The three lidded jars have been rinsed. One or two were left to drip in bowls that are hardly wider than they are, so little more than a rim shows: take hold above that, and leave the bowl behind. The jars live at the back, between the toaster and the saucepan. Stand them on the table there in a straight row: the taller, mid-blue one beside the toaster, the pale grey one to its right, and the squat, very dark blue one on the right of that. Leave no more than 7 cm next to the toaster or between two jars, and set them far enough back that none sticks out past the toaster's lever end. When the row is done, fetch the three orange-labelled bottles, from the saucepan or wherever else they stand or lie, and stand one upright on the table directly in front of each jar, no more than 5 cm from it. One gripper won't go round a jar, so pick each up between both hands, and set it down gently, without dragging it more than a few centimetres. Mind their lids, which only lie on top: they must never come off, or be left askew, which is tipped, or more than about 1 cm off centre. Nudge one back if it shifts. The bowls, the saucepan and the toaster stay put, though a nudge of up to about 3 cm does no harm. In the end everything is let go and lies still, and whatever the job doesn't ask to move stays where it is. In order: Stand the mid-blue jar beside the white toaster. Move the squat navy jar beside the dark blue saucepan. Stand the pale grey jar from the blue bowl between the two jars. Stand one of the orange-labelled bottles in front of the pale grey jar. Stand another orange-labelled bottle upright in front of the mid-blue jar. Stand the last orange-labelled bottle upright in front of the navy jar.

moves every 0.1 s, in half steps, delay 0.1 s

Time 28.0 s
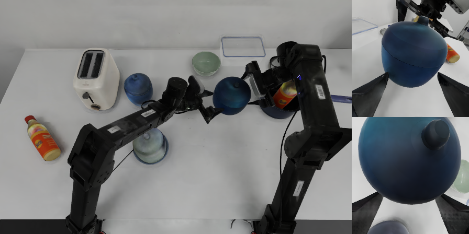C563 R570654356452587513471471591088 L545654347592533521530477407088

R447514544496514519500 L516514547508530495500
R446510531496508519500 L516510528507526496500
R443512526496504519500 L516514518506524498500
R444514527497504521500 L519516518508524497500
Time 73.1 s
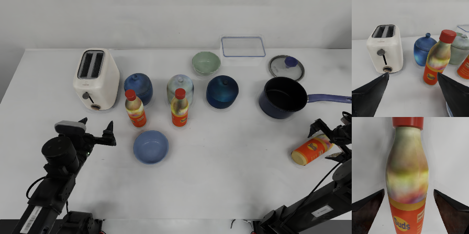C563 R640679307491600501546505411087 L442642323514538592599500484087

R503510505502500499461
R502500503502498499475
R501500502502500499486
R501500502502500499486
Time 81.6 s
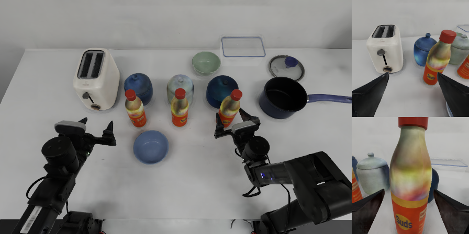C563 R555661338473507596596501527087 L442642323514538592599500484087

R514478455497502499500
R511468473492504498500
R514460474478508495500
R519458464464512492500
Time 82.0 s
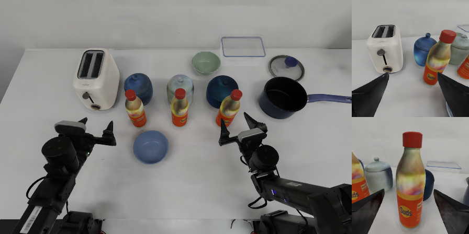C563 R557654330474508596597501526087 L442642323514538592599500484087

R522456457458514491500
R524468453453514490500
R523482461461512492500
R518486469471508495500
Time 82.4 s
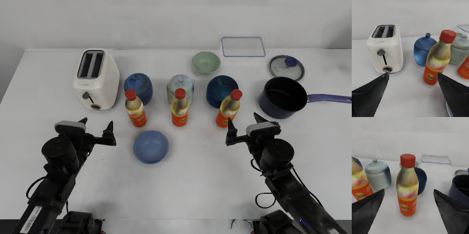C563 R560642323482528594598501519087 L442642323514538592599500484087

R511498483483506499500
R505498492494504502500
R503498498
R504492499
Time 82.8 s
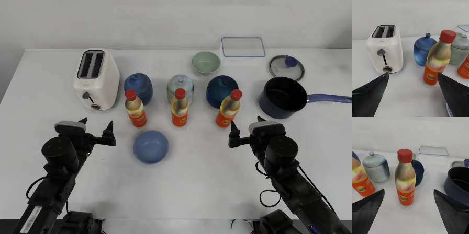C563 R561642320484538591599501516087 L442642323514538592599500484087

R504492499
R503492501
R503494501
R503494501
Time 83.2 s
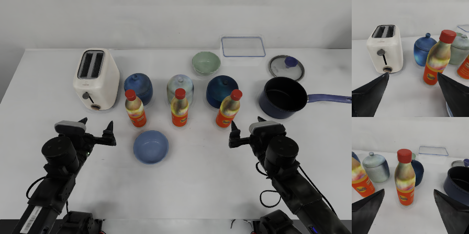C563 R562642320485538591599501516087 L442642323514538592599500484087

R501496502
hold
hold
hold
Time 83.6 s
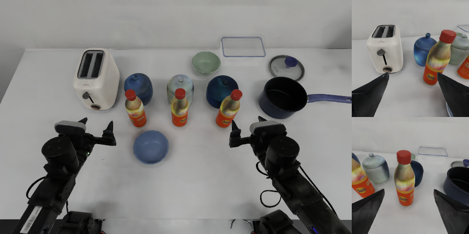C563 R562641320485538591599502516087 L442642323514538592599500484087

hold
hold
hold
hold
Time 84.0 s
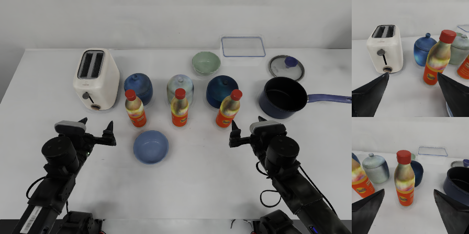C563 R562641320485538591599502516087 L442642323514538592599500484087

hold
hold
hold
hold
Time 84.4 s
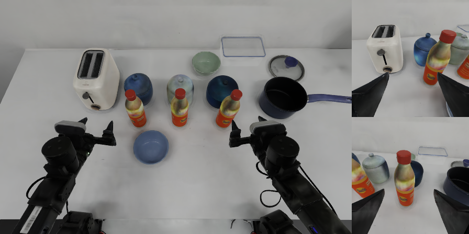C563 R562641320485538591599502516087 L442642323514538592599500484087

hold
hold
hold
hold
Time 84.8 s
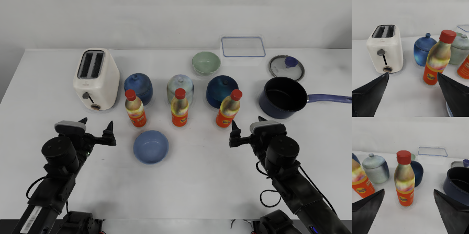C563 R562641320485538591599502516087 L442642323514538592599500484087

done
